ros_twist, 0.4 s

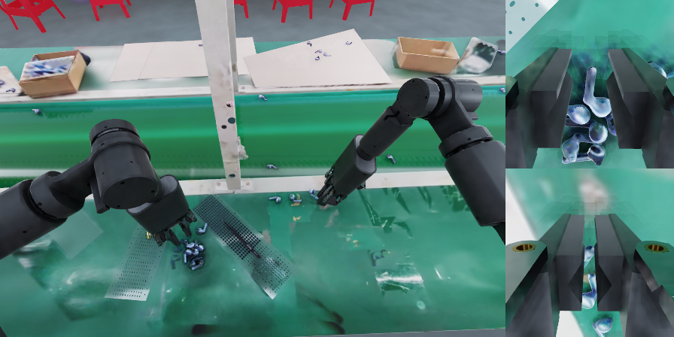R 627 -220 37, 4 18 -98, -98 20 0, 6. L 524 138 34, 0 0 -100, 65 -76 0, 20. Base. Camera 308 -45 613, 58 1 -81, 1 -100 -1

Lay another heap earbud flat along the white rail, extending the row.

right_twist: {linear: {x: 0.001, y: 0.001, z: 0.000}, angular: {x: 0.00, y: 0.00, z: 0.00}}
right_gripper: {position: 0.001}
left_twist: {linear: {x: -0.003, y: 0.002, z: -0.008}, angular: {x: 0.00, y: 0.01, z: 0.00}}
left_gripper: {position: 0.021}
cmd_vel: {linear: {x: 0.000, y: 0.000}, angular: {z: 0.000}}
